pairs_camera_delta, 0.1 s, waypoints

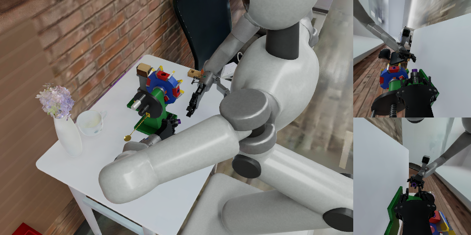R 53 -28 1238, -43 74 -51, 0 -56 -83, 34. L -10 22 1196, 47 -45 76, 12 88 46, 14. Camera 983, 0 -68 -73

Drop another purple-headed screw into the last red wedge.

R: position x=+0 y=+0 z=+0 rotation rx=-0.2 ry=+0.3 rz=-0.1 grip=-1 | L: position x=+8 y=-2 z=+4 rotation rx=+0.0 ry=+0.6 rz=+0.0 grip=-14
